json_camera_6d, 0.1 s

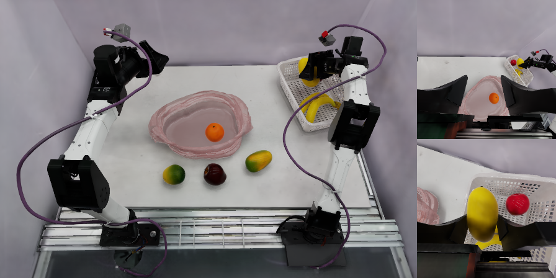R 400 -266 1081, -46 -28 84, 88 -26 39, 64. L -175 -259 869, 42 -70 57, 83 5 -56, 84. Camera 958, -3 -51 -86
{"right": {"position": [0.400, -0.266, 1.081], "rotation": [-0.108, -0.923, -0.369, 0.882, -0.260, 0.394], "gripper": 0.064}, "left": {"position": [-0.175, -0.259, 0.869], "rotation": [-0.364, -0.712, -0.600, 0.830, 0.045, -0.556], "gripper": 0.084}}

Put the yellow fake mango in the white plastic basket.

{"right": {"position": [0.395, -0.239, 1.157], "rotation": [-0.109, -0.933, -0.343, 0.876, -0.254, 0.410], "gripper": 0.046}, "left": {"position": [-0.175, -0.259, 0.869], "rotation": [-0.363, -0.711, -0.602, 0.830, 0.046, -0.556], "gripper": 0.084}}
